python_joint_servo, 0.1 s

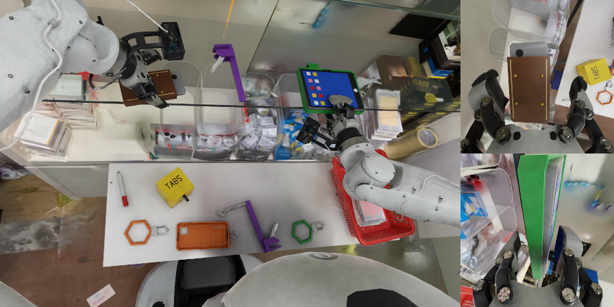R joints -11 -25 -16 -116 -100 15 53, 522 -266 239, 95 1 -30, 30 1 95, 55. L joints -11 -37 13 -80 16 -47 -31, 524 211 282, 22 -55 -81, -96 -25 -9, 100. Camera 139 197 855, 34 -23 -91, -7 -97 22
right.servo_j([-0.195, -0.429, -0.275, -2.022, -1.745, 0.263, 0.921])
right.gripper.move(0.055)
left.servo_j([-0.200, -0.644, 0.220, -1.392, 0.279, -0.827, -0.545])
left.gripper.move(0.100)

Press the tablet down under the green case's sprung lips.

right.servo_j([-0.210, -0.446, -0.281, -1.994, -1.742, 0.277, 0.912])
right.gripper.move(0.056)
